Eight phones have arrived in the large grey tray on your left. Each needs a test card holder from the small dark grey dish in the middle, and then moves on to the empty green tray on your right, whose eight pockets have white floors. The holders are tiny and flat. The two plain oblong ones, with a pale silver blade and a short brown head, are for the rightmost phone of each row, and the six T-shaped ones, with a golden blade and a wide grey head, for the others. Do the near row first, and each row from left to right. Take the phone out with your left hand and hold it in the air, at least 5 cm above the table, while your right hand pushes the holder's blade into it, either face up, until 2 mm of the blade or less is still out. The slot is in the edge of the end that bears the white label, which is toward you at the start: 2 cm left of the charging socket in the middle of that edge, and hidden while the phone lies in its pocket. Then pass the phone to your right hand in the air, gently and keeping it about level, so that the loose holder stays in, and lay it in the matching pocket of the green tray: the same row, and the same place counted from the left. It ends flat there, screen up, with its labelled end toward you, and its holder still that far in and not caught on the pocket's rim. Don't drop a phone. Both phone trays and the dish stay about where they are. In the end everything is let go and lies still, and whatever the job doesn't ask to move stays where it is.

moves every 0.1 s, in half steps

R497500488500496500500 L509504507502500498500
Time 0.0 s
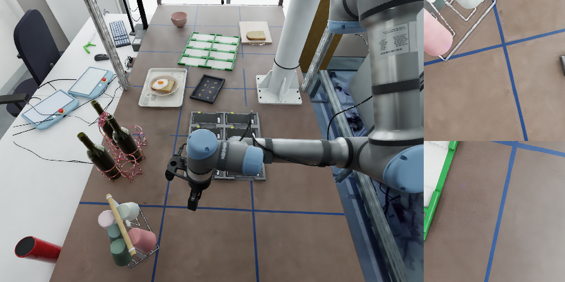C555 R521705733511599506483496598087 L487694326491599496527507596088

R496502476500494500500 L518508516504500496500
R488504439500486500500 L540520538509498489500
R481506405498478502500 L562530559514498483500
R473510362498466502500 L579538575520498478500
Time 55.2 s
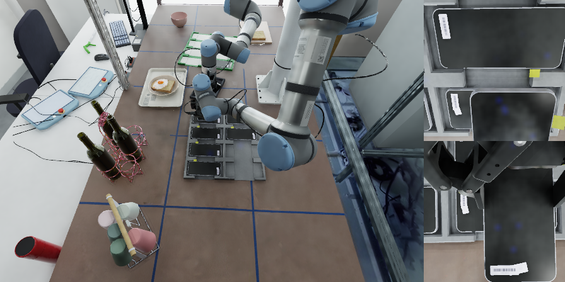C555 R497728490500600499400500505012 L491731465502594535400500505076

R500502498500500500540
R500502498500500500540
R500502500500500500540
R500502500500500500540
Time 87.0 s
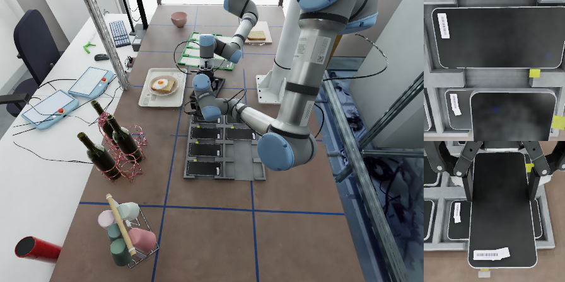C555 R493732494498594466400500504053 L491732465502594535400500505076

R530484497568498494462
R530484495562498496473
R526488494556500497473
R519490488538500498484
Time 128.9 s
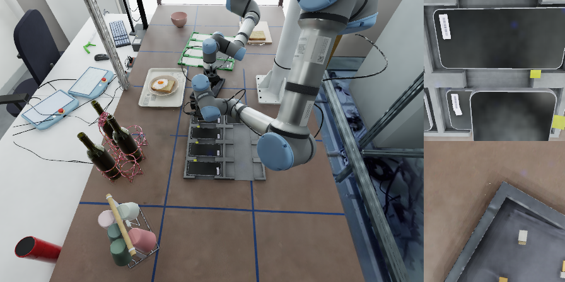C555 R497748528499600500402499482015 L491732465503594535400501505076

R500500500500500500508
hold
hold
R500486500
R500474500
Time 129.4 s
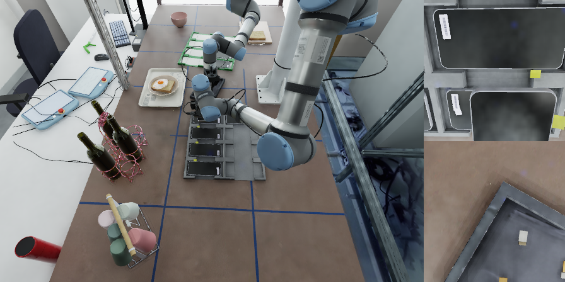C555 R497748528499600500402499482020 L491732465503594535400501505076

R500464500
R498458500
R498466502
R498476502
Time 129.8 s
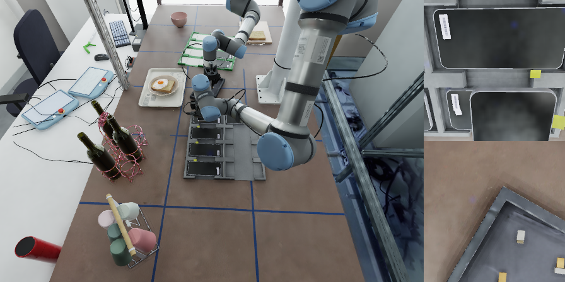C555 R497744527499600500402499482020 L491732465503594535400501505076

R498486502
R498492502
R498496502
R498498502
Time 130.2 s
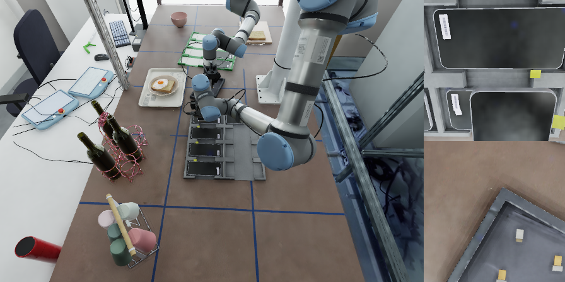C555 R497743527499600500402499482020 L491732465503594535400501505076

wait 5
R500506502498504500500
R500512504498510500500
R501524508498518500500
R501536510500524500500
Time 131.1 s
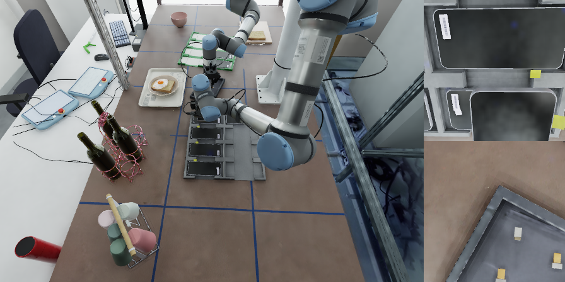C555 R497744528499600500401499486020 L491732465503594535400501505076

R501538508500520500500
R503534506500514500500
R504528502500508500500
R504522502
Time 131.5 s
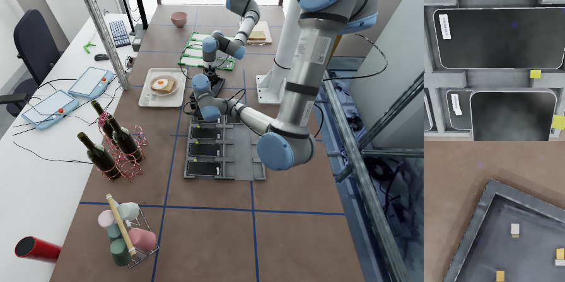C555 R497747529500600499400500493020 L491732465503594535400501505076

R502514500
R502510500
R502506500
R502506500
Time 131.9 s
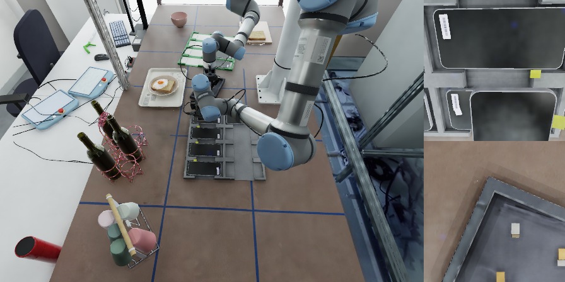C555 R497748529500600499400500494020 L491732465503594535400501505076

R502504500
R502504500
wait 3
R502500500500500500491
R502500500500500500491
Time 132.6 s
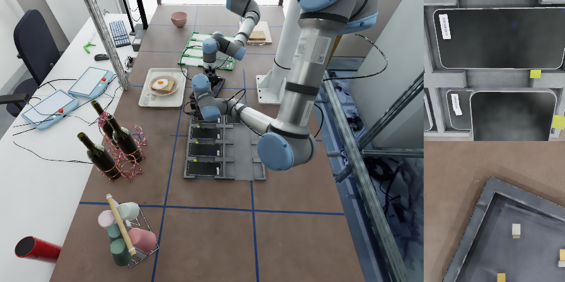C555 R497749529499600500400499494020 L491732465503594535400501505076

R502500500500500500491
hold
R504496502
R502496502
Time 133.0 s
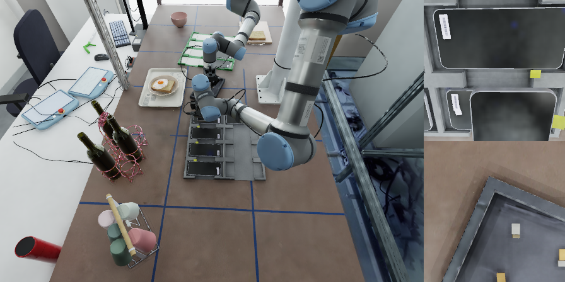C555 R497749529499600500400499494011 L491732465503594535400501505076

R502496502
R502496500
R502496500
R502496500
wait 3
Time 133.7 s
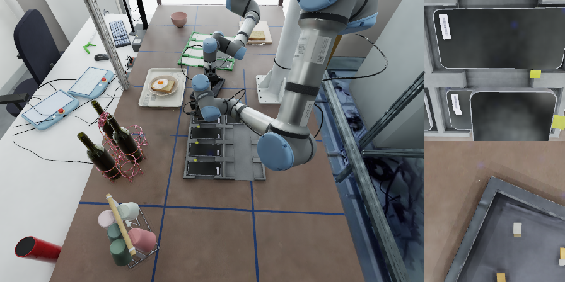C555 R497748529499600500400499493011 L491732465503594535400501505076

hold
R498490500
R498480500
R497456490
R496434480
R498422440500506500500
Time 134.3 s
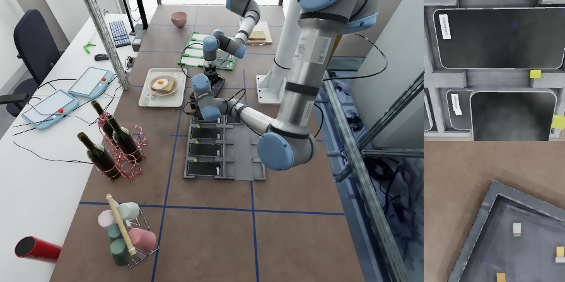C555 R498744528500600500400500493011 L491732465503594535400501505076

R499414402500510500500
R500416373500514500500
R501420355500516500500
R503434363502516500500
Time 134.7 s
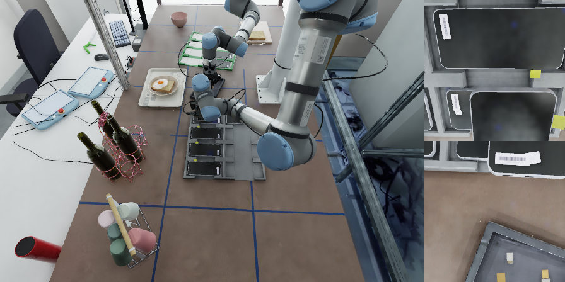C555 R498734515500600499400500499011 L491732465503594535400501505076

R502442375502514500500
R501460403502510500500
R501474428500506500500
R499486448
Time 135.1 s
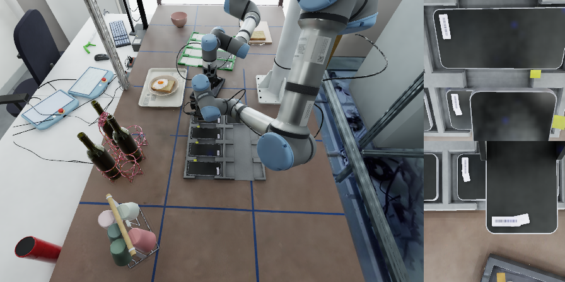C555 R498729502501600500400501503011 L491732465503594535400501505076

R498494462
R497498470
R498498476
R498500482
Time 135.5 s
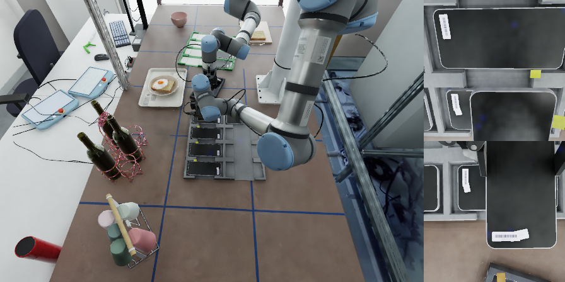C555 R498728499501600500400501504011 L491732465503594535400501505076

R499500488
R499500492
R499500494
R500500496
R500500496
hold
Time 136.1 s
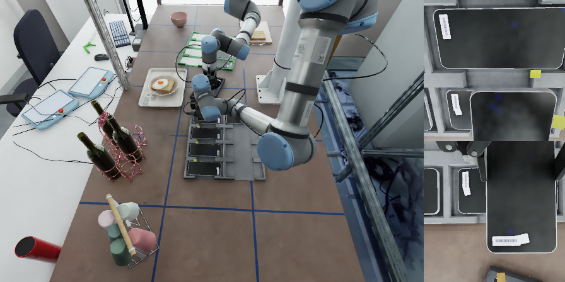C555 R498728498501600500400501504011 L491732465503594535400501505076

hold
hold
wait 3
R498502498
R495504494
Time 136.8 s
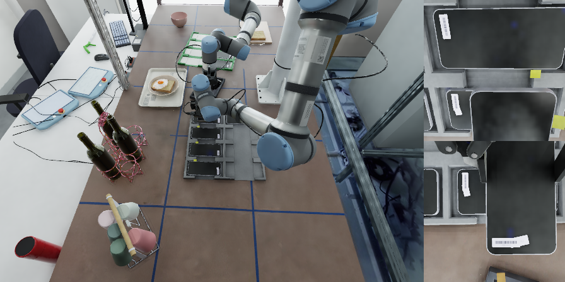C555 R498728497500600500400500504011 L491732465503594535400501505076

R495504492
R495504488
R497502488
R497502488
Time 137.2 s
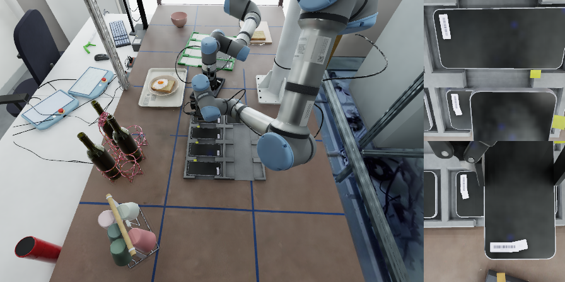C555 R497728496500600500400500504011 L491732465503594535400501505076

R499500490
R499500494
hold
hold
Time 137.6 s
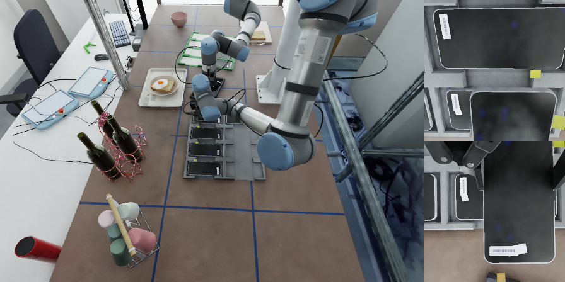C555 R497729495500600500400500504011 L491732465503594535400501505076

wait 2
R500500496
R501502494
R501502492
R501502490
R501500488
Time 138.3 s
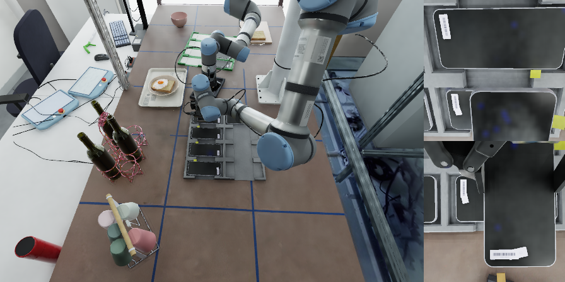C555 R497729494500600500400500504011 L491732465503594535400501505076

R499500488
R499500488
R499500488
R499500490
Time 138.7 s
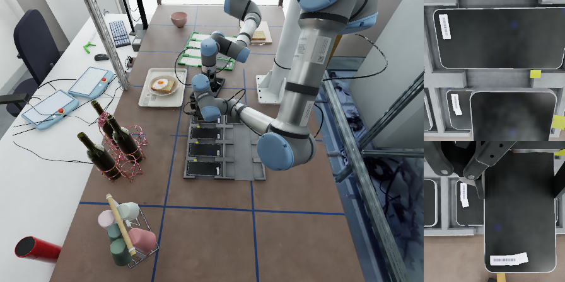C555 R497729493500600500400500504011 L491732465503594535400501505076

R499500494
R499500494
R500498496
R500498496
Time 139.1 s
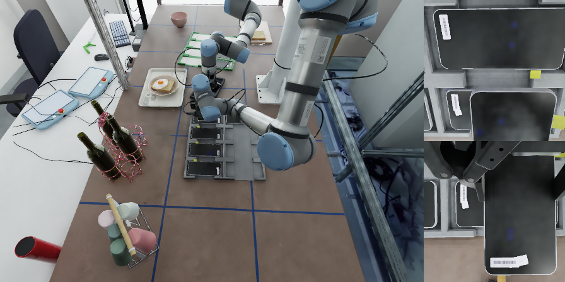C555 R497729492500600500400500504011 L491732465503594535400501505076

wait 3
R500500496
R499500492
R499500488
R499500484
